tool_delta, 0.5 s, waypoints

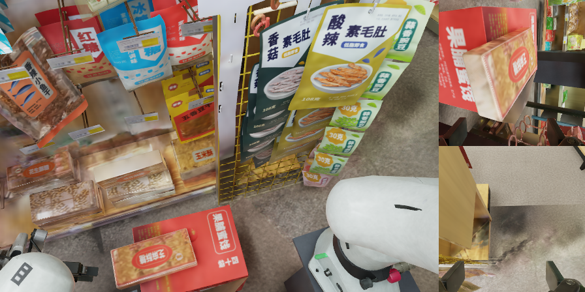R 521 515 607, -14 88 45, 96 1 29, 88. L -325 1018 143, 91 41 -1, 41 -91 4, 87. Camera 1367, 0 89 46, 100 0 0

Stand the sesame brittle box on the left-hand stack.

L513448536450532497501
